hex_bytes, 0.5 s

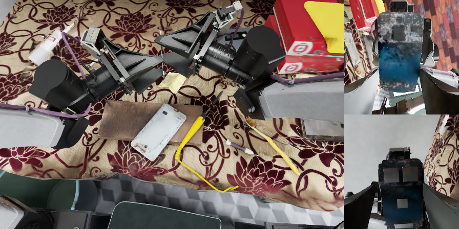R -28 340 322, -87 -12 49, -1 97 23, 69. L -45 355 286, 81 -12 57, 3 -97 -24, 58. Camera 558, -3 90 43, 100 3 0

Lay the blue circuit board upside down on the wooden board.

8078067FE7F57F9801CAA80681580B7F77FF807CDB
